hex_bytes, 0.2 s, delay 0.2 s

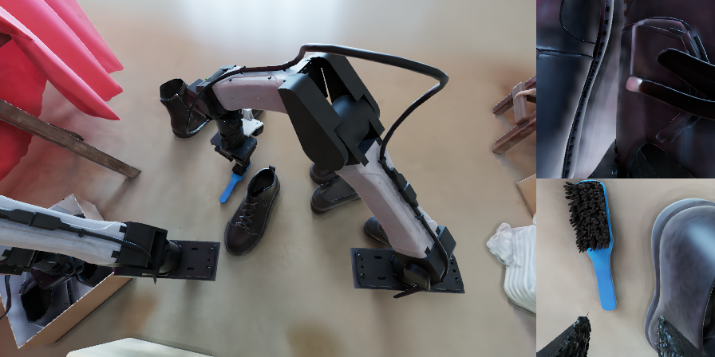R -106 561 351, -1 100 -3, 86 0 -52, 43. L -531 647 74, -26 96 -9, 66 25 71, 6. Camera 705, -4 89 46, 100 4 0

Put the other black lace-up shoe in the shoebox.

7FB7F78BC7F97EF80B897800800800800800800FFF
